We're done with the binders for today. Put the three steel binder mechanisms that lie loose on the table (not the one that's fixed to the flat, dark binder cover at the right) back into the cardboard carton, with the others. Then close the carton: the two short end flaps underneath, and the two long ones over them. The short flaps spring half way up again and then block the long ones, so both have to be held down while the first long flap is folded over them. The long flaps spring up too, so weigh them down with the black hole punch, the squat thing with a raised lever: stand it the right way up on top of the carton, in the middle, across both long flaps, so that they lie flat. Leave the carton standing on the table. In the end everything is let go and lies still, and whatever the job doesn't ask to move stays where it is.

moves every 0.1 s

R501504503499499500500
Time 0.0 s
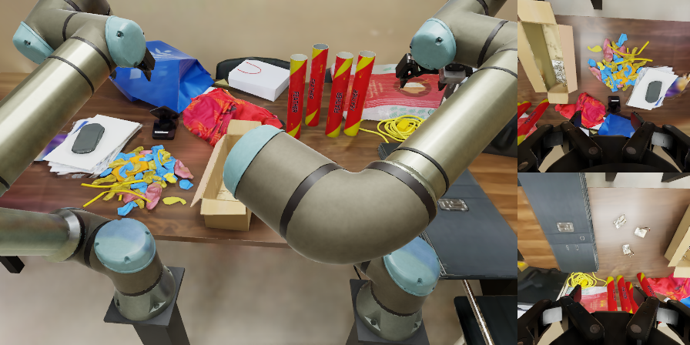C542 R599603444505587549400501509088 L416602458503588548400500506087

R502517512496498501500
R502537526492495503500
R498558539488492504500
R490577547486490503500
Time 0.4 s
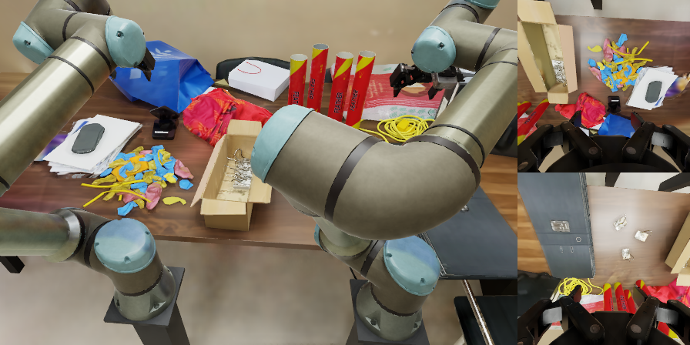C542 R599617454499592540400498502088 L416602458503588548400500506087

R479593550483489502500
R465606547482488500500
R454612540481487498500
R445614529482486496500
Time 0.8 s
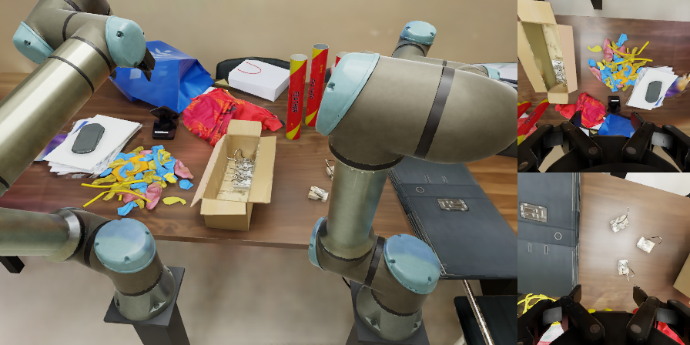C542 R587655470495598518401497487088 L416602458503588548400500506087

R444606517484487495500
R447593505487489495500
R457572498490491495500
R473546496494494497500
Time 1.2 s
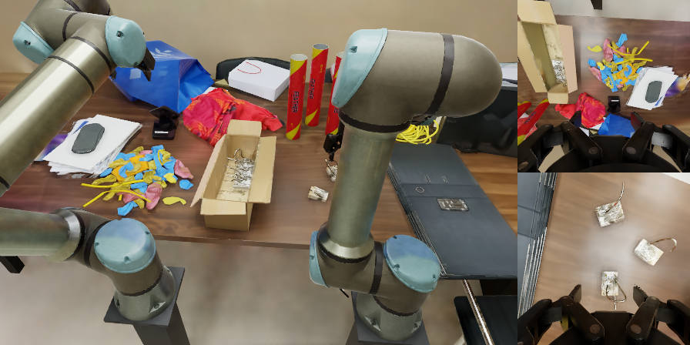C542 R569687473499600502403500474088 L416602458503588548400500506087

R488520498497497499500
R497505499
hold
hold
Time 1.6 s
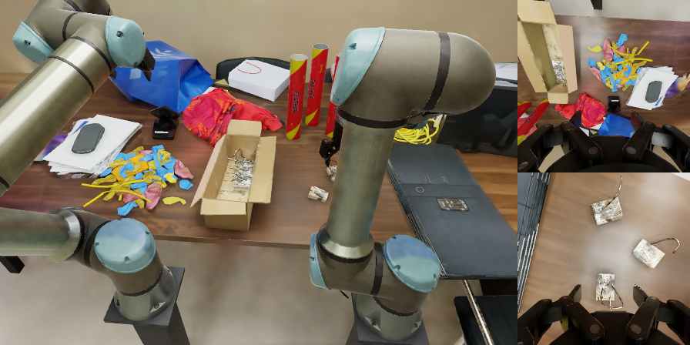C542 R567690473500600500404500473088 L416602458503588548400500506087

hold
R500505499500501500478
R501510497500501500478
R501515497500501500480
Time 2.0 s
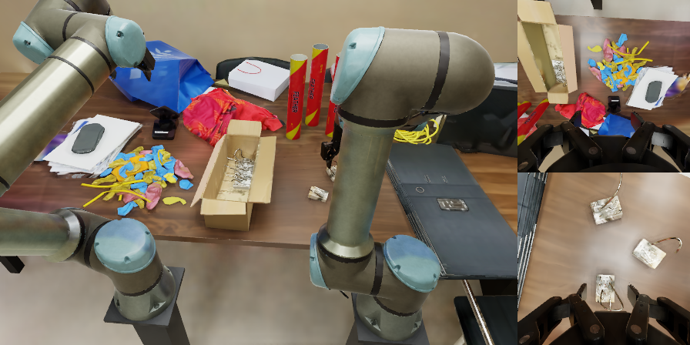C542 R567692472500600500404500473069 L416602458503588548400500506087

R502515497500500500495
R501515499
R501514499
R500514500
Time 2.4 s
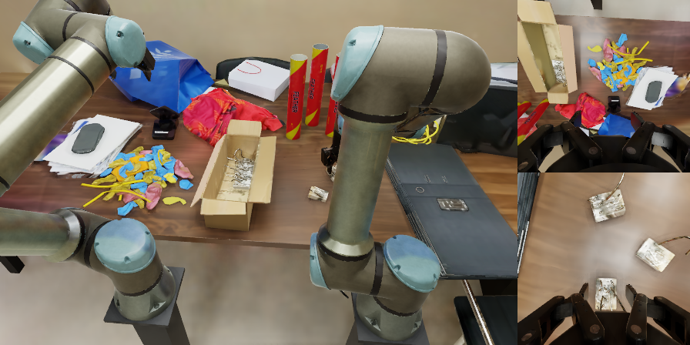C542 R567697472500600500404500473066 L416602458503588548400500506087

R500514499
R500515499
R500515499
R500511500
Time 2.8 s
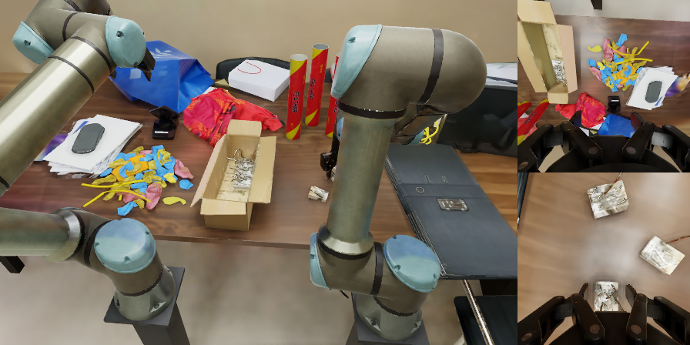C542 R567702472500600500404500473066 L416602458503588548400500506087

R500507500
R500503500500500500460
R500502499500500500460
R500501499500500500460
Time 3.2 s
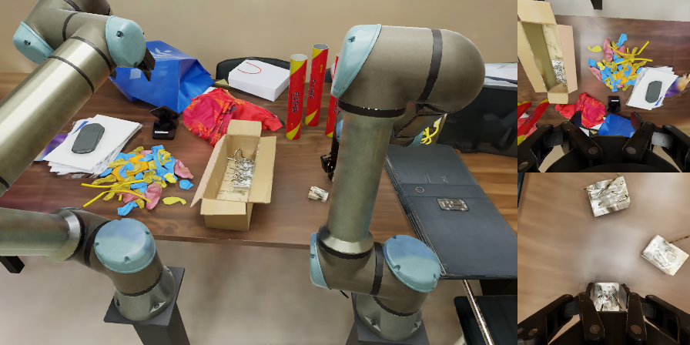C542 R567703472500600500404500473043 L416602458503588548400500506087

R500500499500500500460
R500500500500500500465
R500500500500500500465
R500500500500500500466
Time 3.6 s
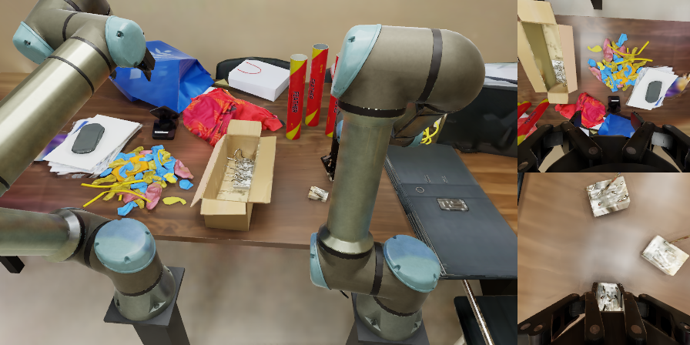C542 R567703472500600500404500473035 L416602458503588548400500506087

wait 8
R500491500
R500481500
R498464500
R495454500
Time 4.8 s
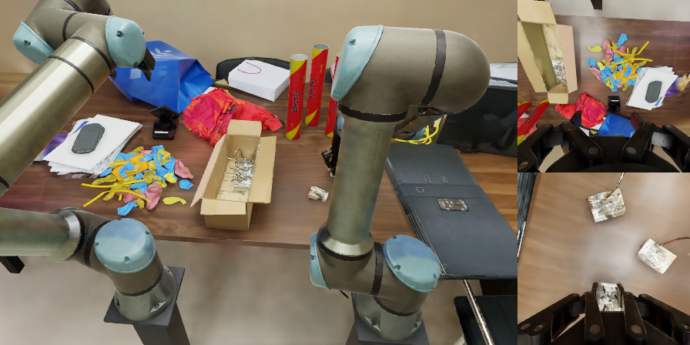C542 R567698471500600500404500473035 L416602458503588548400500506087

R484446498500506500490
R475446496500511500490
R462450493500517500490
R457456491501519499490
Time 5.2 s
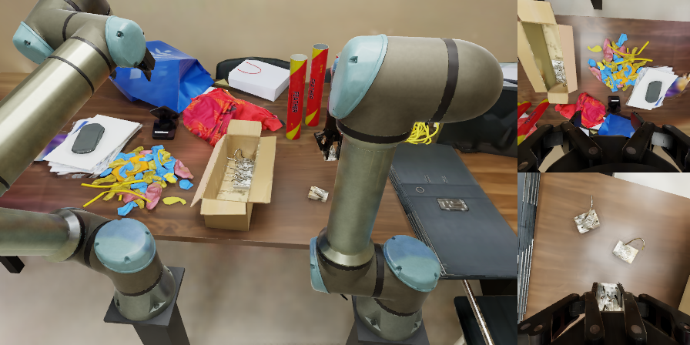C542 R557677469500600500401500488035 L416602458503588548400500506087

R452460491501521499490
R453462491501520500490
R470475495500513500490
R488489497500505500490
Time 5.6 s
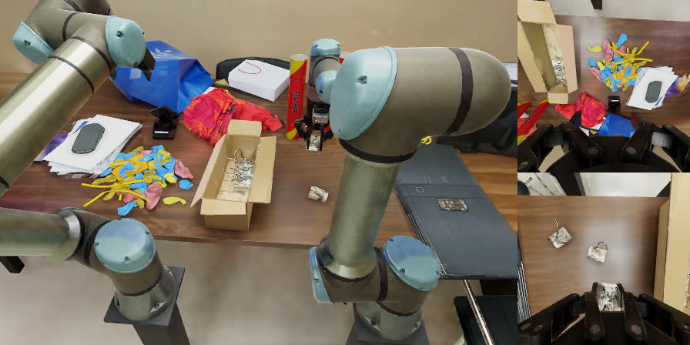C542 R543666466500600500400500509035 L416602458503588548400500506087

hold
hold
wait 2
R499499501
R497500501500502500490
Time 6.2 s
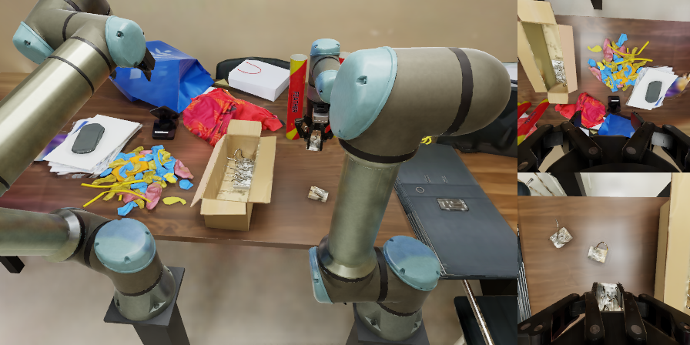C542 R543666466500600500400500509035 L416602458503588548400500506087

R494500501500504500490
R490501501500507500490
R486500502500509500490
R483500502500511500490
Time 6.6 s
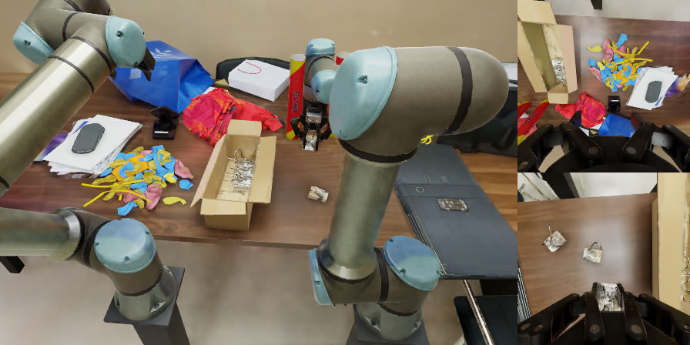C542 R539666467500600500402500518035 L416602458503588548400500506087

R480500502500513500490
R477502501500514500490
R474502501500516500490
R472502500500517500490
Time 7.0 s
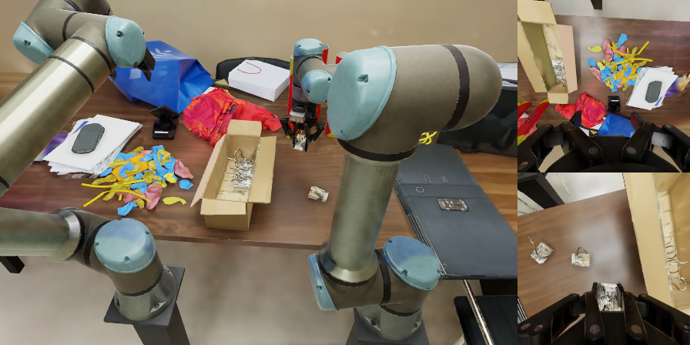C542 R531666467500600500407500536035 L416602458503588548400500506087

R470501500500519500490
R469501499500520501490
R467502498500521501490
R465502497500521500490
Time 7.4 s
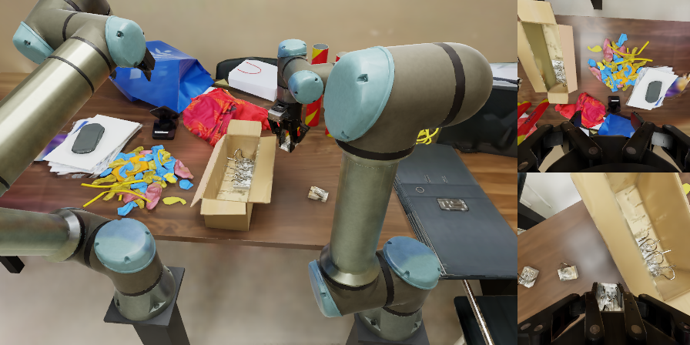C542 R520666467500600500419499559035 L416602458503588548400500506087

R463503496500522500490
R463502495500522500490
R462503493499523500490
R462503493499522500490
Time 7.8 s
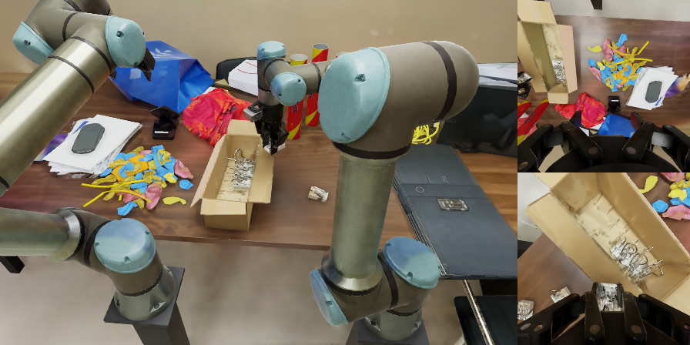C542 R506667465500600500439500579035 L416602458503588548400500506087

R462504491499523500490
R463504490500522500490
R463503489500522500490
R464503489500521500490
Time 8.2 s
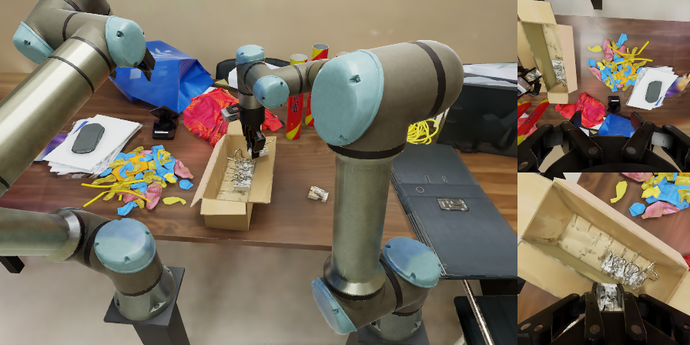C542 R493668461500600500463500593035 L416602458503588548400500506087

R465503488500520500490
R467504487500519500490
R469504487500518500490
R471504488500518500490
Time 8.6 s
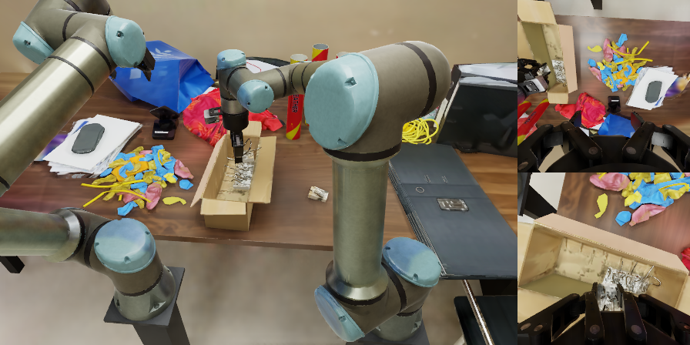C542 R481669457500600500487500599035 L416602458503588548400500506087

R473503489500516500490
R476503489500514500490
R479502490500512500490
R482503491499510500490
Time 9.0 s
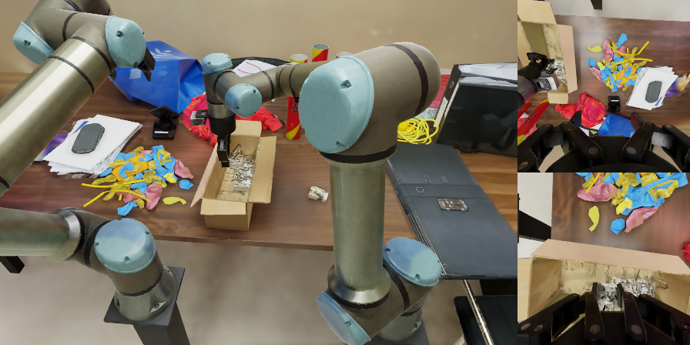C542 R473670453500600500505500600035 L416602458503588548400500506087

R486502493499508500490
R490502494499506500490
R493501496500504500490
R496501498
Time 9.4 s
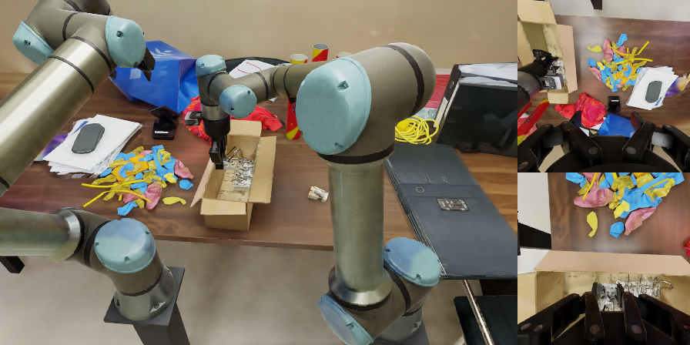C542 R469670451500600500512500599035 L416602458503588548400500506087

R498501499
hold
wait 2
R501506499
R502512497
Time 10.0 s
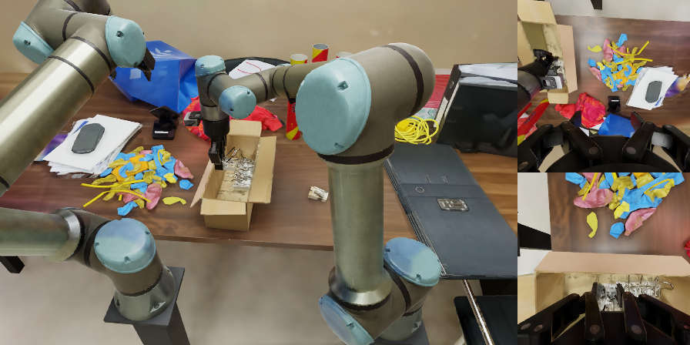C542 R469671451500600500512500599035 L416602458503588548400500506087

R502516497
R501516498
R501516499
R501516499
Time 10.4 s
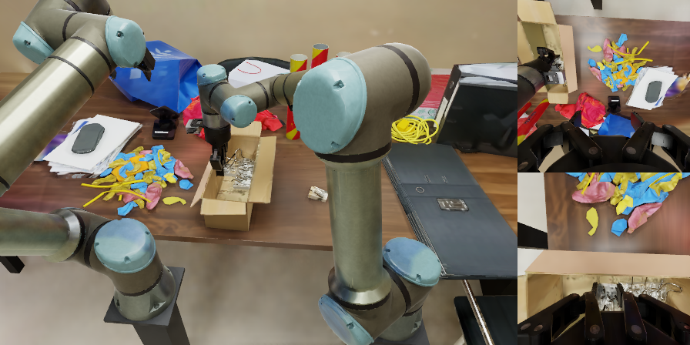C542 R470676450500600500512500599035 L416602458503588548400500506087

R500516499
R500515500
R500516500
R500516500
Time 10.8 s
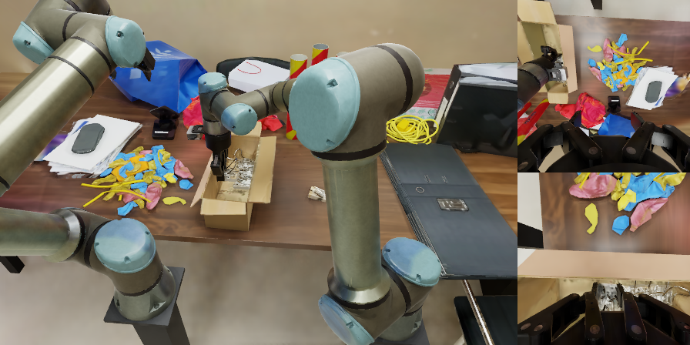C542 R470682450500600500512500599035 L416602458503588548400500506087

R500516500
R501516500
R501516499
R501516499
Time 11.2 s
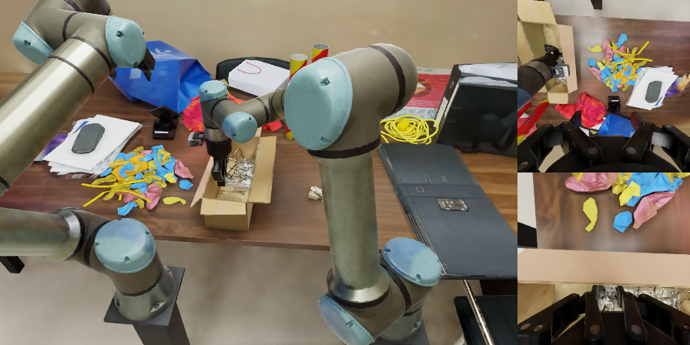C542 R470687450500600500512500599035 L416602458503588548400500506087

R500515500
R500516500
R500516500
R501516500
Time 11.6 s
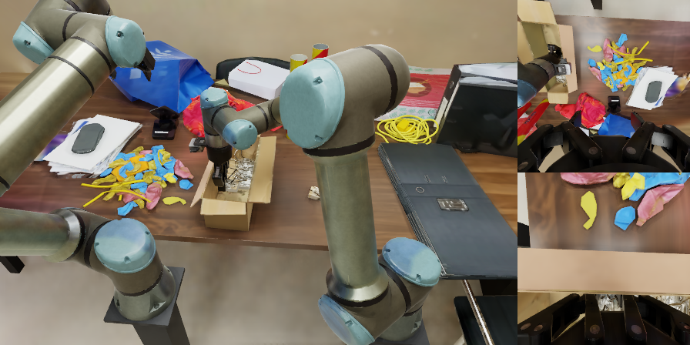C542 R470693450500600500512500599035 L416602458503588548400500506087

R500516500
R500516500
R500516499
R501516499
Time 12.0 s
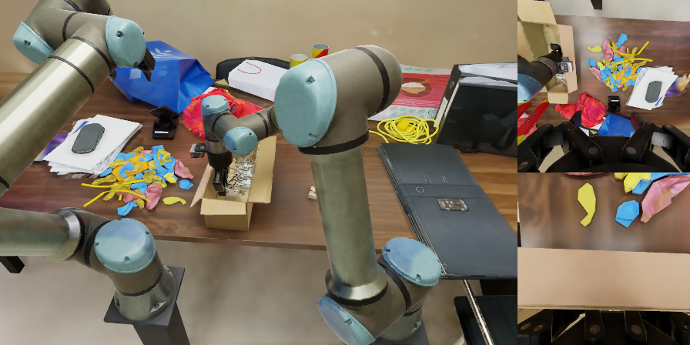C542 R470699450500600500512500599035 L416602458503588548400500506087

R501512499
R500508500
R500503500500500500518
R500502500500500500518
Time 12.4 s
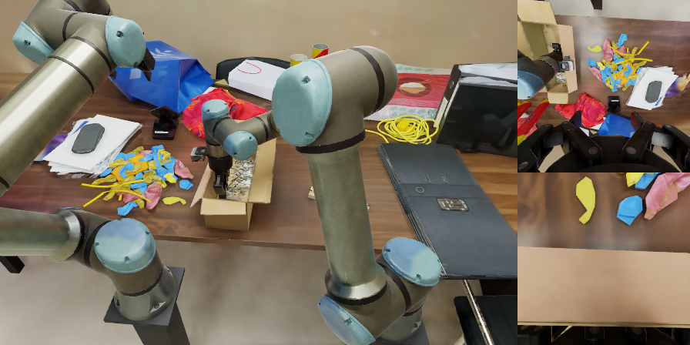C542 R470701450500600500512500599038 L416602458503588548400500506087

R500501500500500500518
R500500500500500500511
hold
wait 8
R500490500
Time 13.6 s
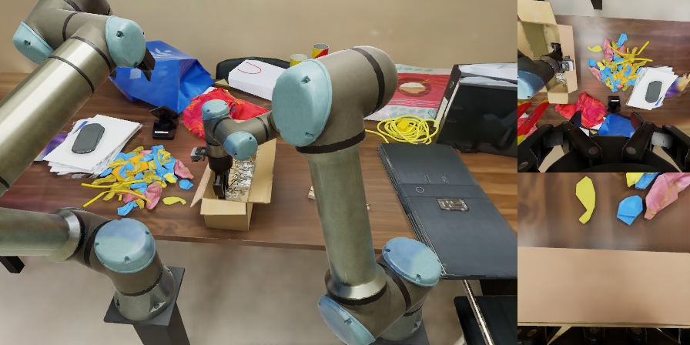C542 R470701450500600500512500599052 L416602458503588548400500506087

R500481500
R500462500
R500452501
R500439501
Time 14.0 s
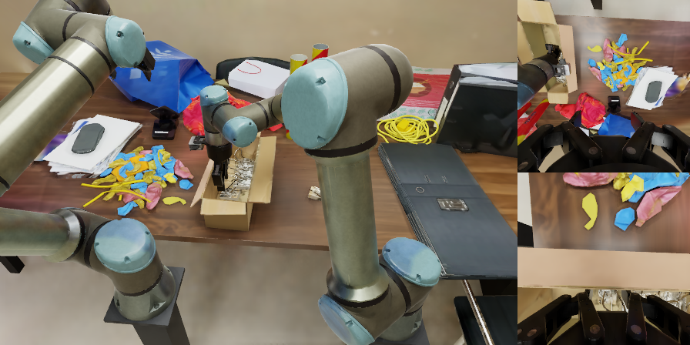C542 R470691450500600500512500599052 L416602458503588548400500506087

R499435501
R516438501500493500536
R532445501500487500535
R548454501500481500534
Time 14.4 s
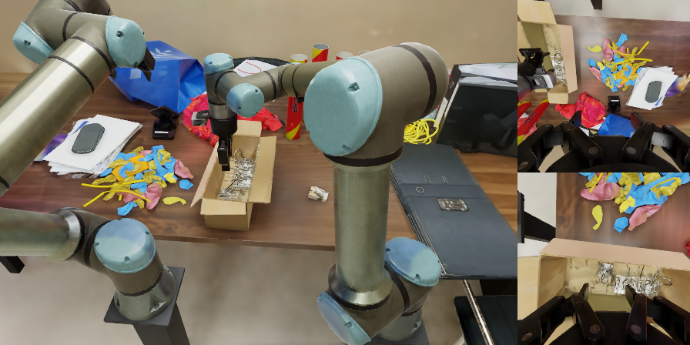C542 R477667450500600499502501600071 L416602458503588548400500506087

R551457501500480500522
R548464501500480500510
R544467501500482500500
R525481500501490500500
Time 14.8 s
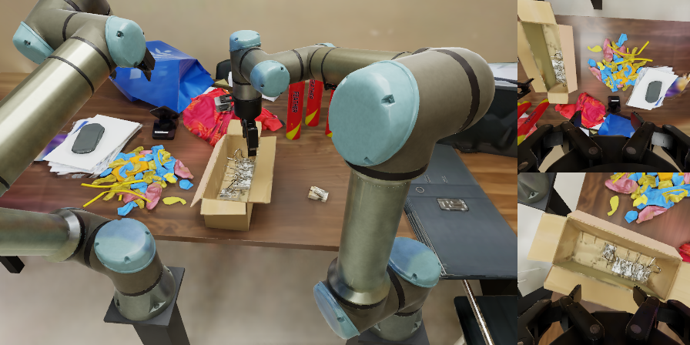C542 R493654450500600499478501598088 L416602458503588548400500506087

R511491500501496500500
hold
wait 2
R501500501
R505503502500497500500
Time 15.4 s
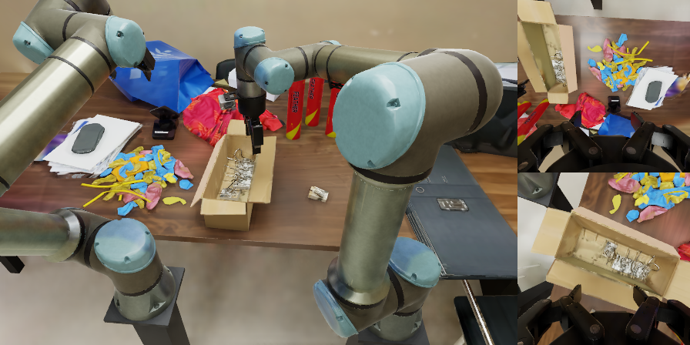C542 R495653450500600500476500597088 L416602458503588548400500506087

R510507504500495500500
R515511506500492500500
R519514508500490500500
R524517508500487500500
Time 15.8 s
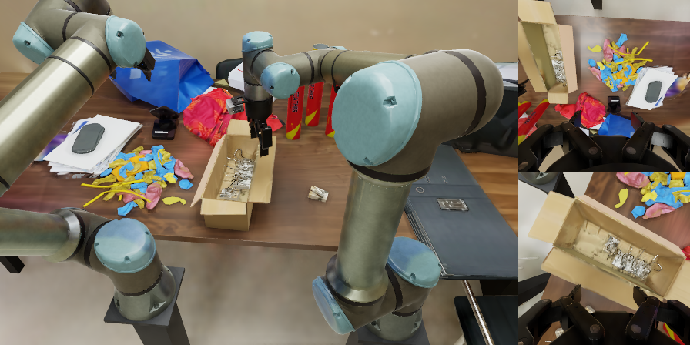C542 R499656452500600500468500595088 L416602458503588548400500506087

R528520508500486500500
R531522508500484500500
R533523508500483500500
R536525507500481500500
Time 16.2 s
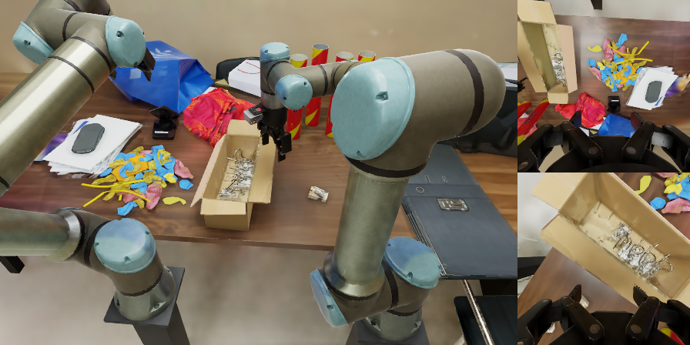C542 R510664455500600500450500587088 L416602458503588548400500506087

R537525505500481500500
R538526503500480500500
R538525501500480500500
R538526499500480500500
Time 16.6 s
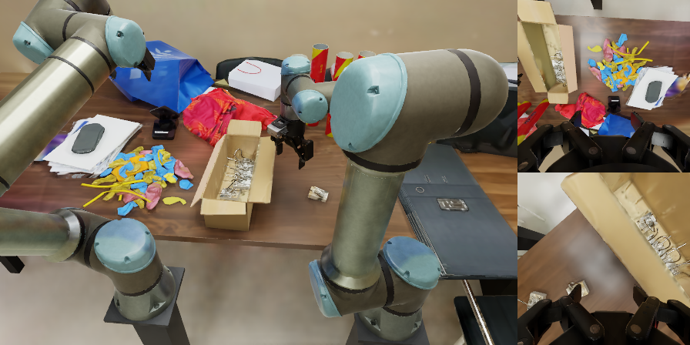C542 R525675456500600500428500569088 L416602458503588548400500506087

R537525497500480500500
R535524496500481500500
R533522495500481500500
R530520494500483500500
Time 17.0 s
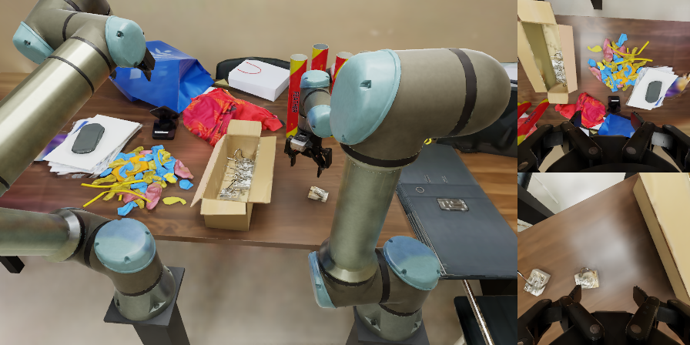C542 R538683455500600500413500550088 L416602458503588548400500506087

R527518493500484500500
R524516493500486500500
R520514493500488500500
R516511494500490500500
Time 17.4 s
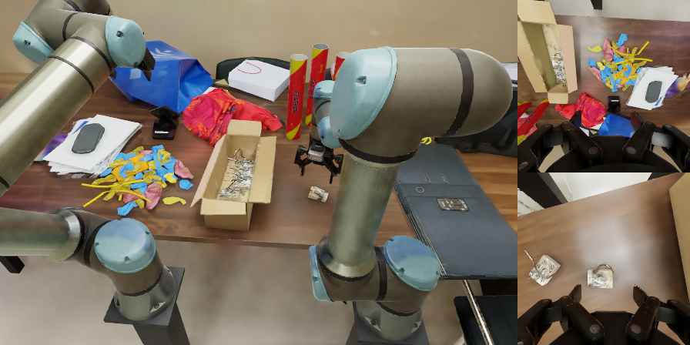C542 R546689452500600500406500534088 L416602458503588548400500506087

R512508495500493500500
R508505497500496500500
R504502499
hold
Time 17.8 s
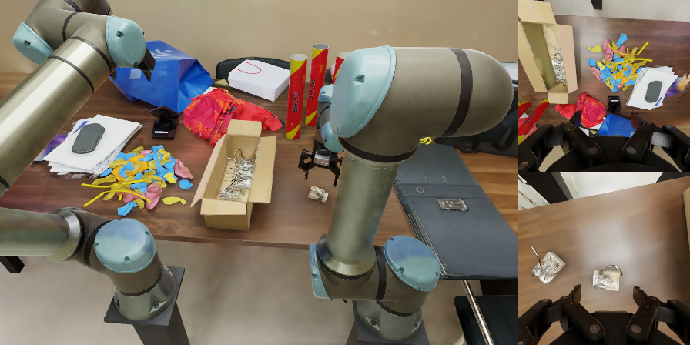C542 R549691451500600500404500529088 L416602458503588548400500506087

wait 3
R500505500500502500500
R499511500500505500500
R499516499500506500500
R499516499500505500500
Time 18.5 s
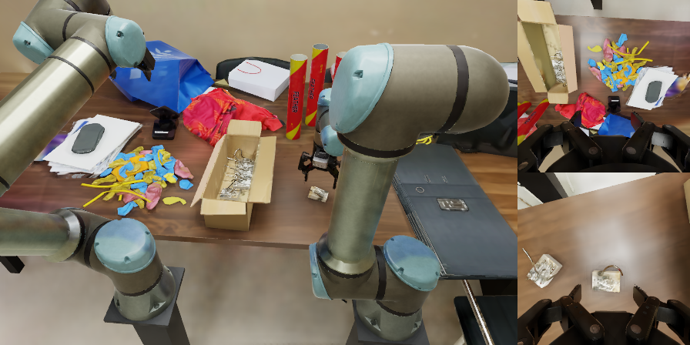C542 R549694451500600501406500534088 L416602458503588548400500506087

R499516499
R499516499
R500516499
R500516499
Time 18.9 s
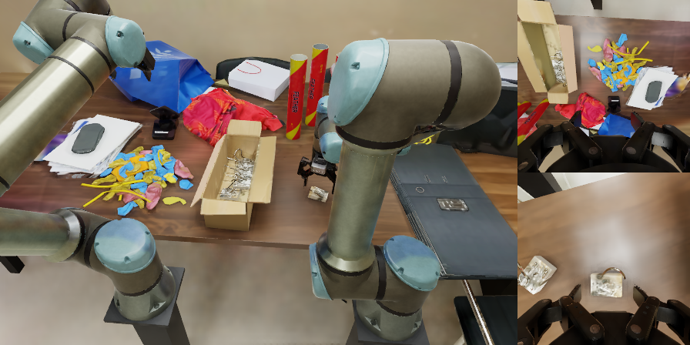C542 R548699451500600501406500535088 L416602458503588548400500506087

R500516499
R500516499
R500512499
R500508499
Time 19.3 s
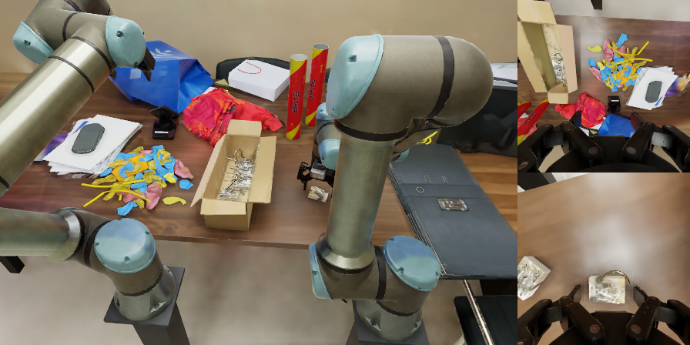C542 R549704451500600501406500535088 L416602458503588548400500506087

R500504499499500500460
R500502499499500500460
R500501500499500500460
R500500500500500500460
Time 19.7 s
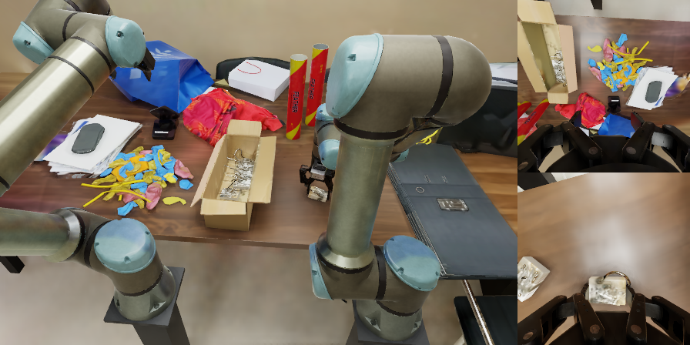C542 R549704451500600500406500535062 L416602458503588548400500506087

R499498499500500500460
R499499501500500500460
R499499499500500500460
hold
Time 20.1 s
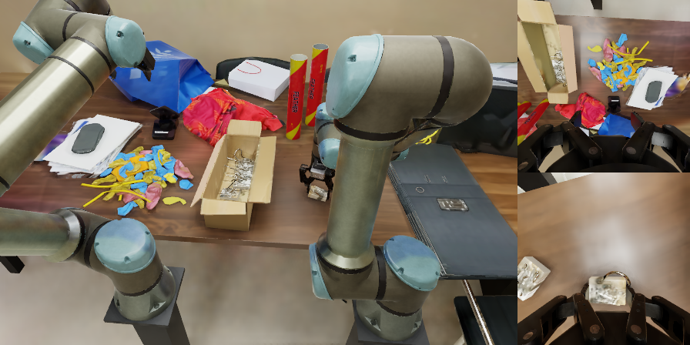C542 R548704451500600500406500535062 L416602458503588548400500506087

hold
hold
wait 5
R500491500
R500481500
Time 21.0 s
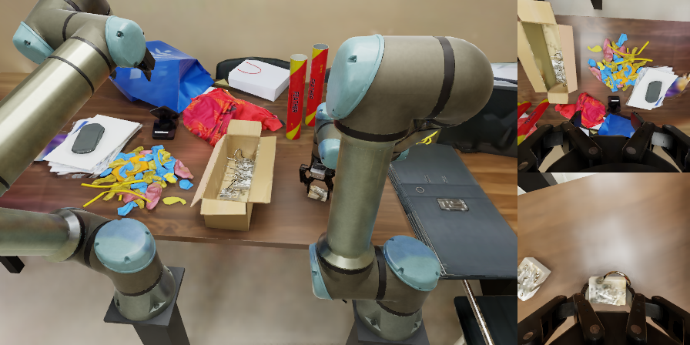C542 R548702451500600500406500535062 L416602458503588548400500506087

R498465500
R495455500
R484448498499494501490
R475447496499489502490
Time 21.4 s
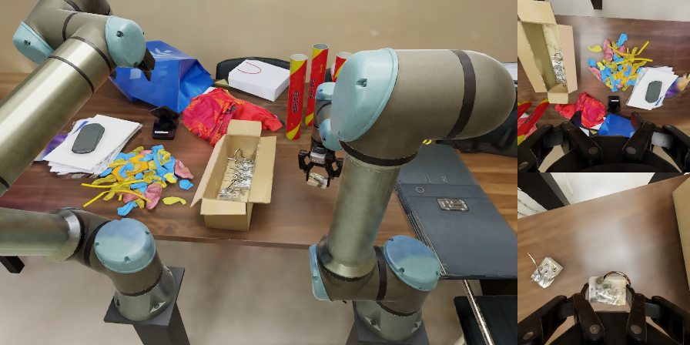C542 R546689450500600500406500534062 L416602458503588548400500506087

R462451494498482503490
R455456493498481504490
R451461492498480504490
R452463492498481504490
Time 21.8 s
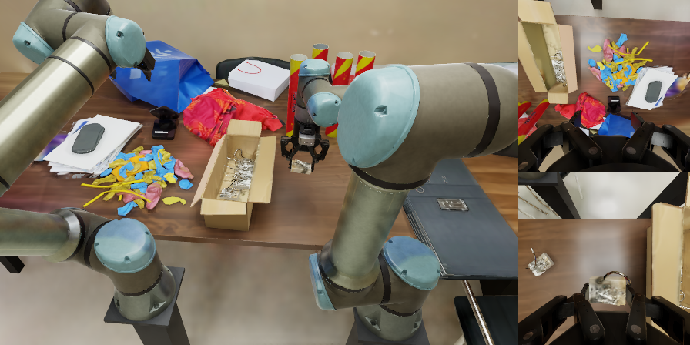C542 R529671447495600496400496509062 L416602458503588548400500506087

R470477495499488502490
R487490498499494501490
hold
hold
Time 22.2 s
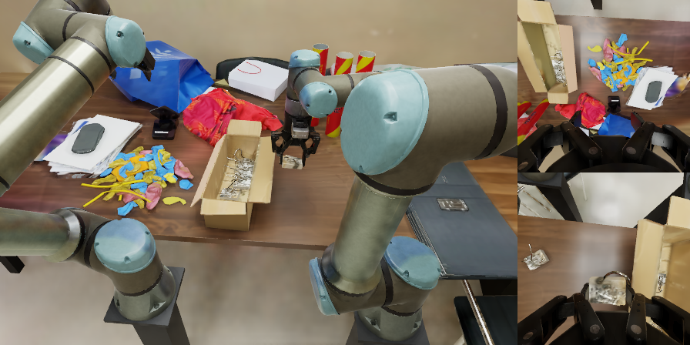C542 R523666446494600495400494501062 L416602458503588548400500506087

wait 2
R498500501500499500490
R493500501499495501490
R485499501498488501490
R476499501497481502490
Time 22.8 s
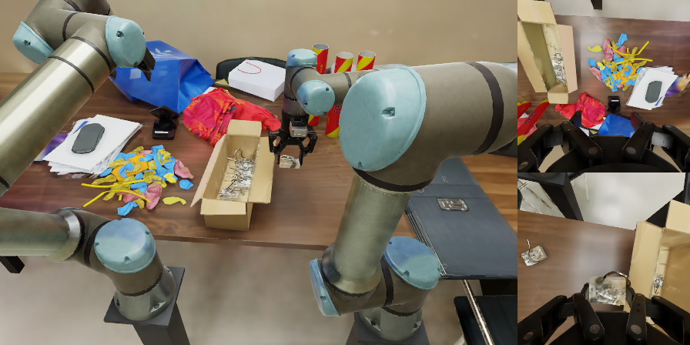C542 R521666447494600494400493495062 L416602458503588548400500506087

R469498501497475503490
R463499500496471504490
R458499498496468505490
R453500496495465506490
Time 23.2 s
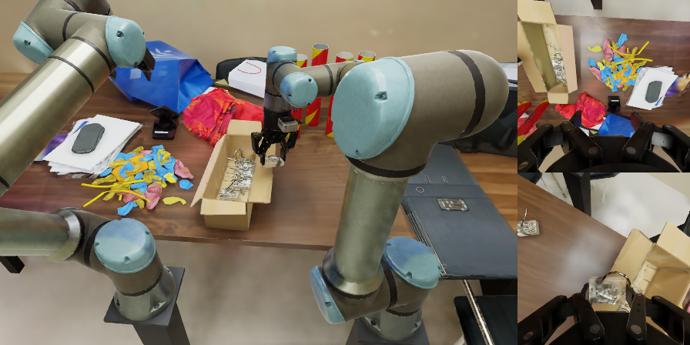C542 R507666447493599486411487457062 L416602458503588548400500506087

R451500494495463507490
R450501492495462507490
R450502490496463507490
R451503488495465507490
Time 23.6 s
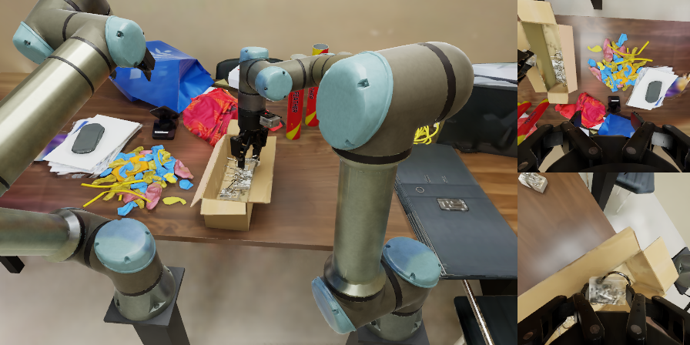C542 R488666444493597476442477422062 L416602458503588548400500506087

R453503486495467507490
R457504485495469507490
R463504486496473507490
R470504488497478506490
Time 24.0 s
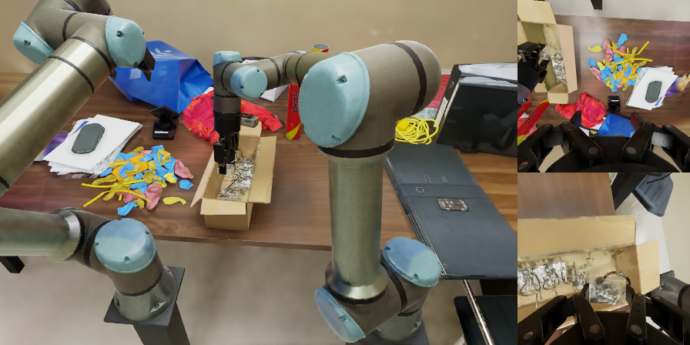C542 R473667439495595469476468408062 L416602458503588548400500506087

R477503490497484504490
R485502493498490502490
R493501497499495501490
hold
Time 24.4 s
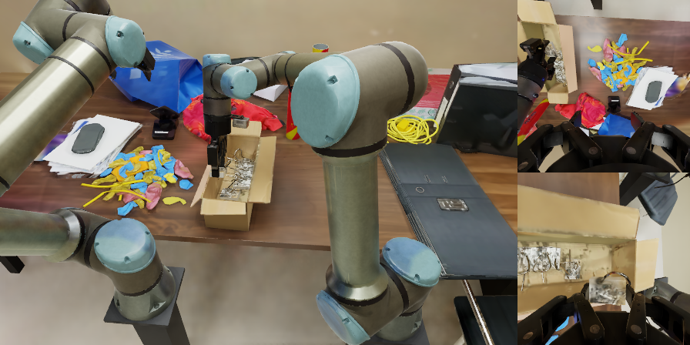C542 R468668437496594466488466407062 L416602458503588548400500506087

hold
hold
hold
R500506498
R499511496
